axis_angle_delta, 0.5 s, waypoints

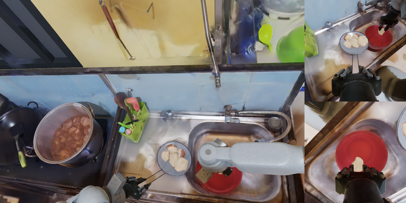R 375 -183 121, 8 -17 -98, 87 50 -2, 28. L 375 139 223, 29 -42 -86, -82 -58 0, 26. Camera 148 -70 1158, 54 10 -84, -18 -95 -24

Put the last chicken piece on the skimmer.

right position: 1.9 0.7 8.2; rotation: 0.18 -0.98 -0.04 1.0; gripper: 2.2
left position: 0.0 0.0 0.0; rotation: 0.02 -0.46 -0.89 0.1; gripper: 0.0
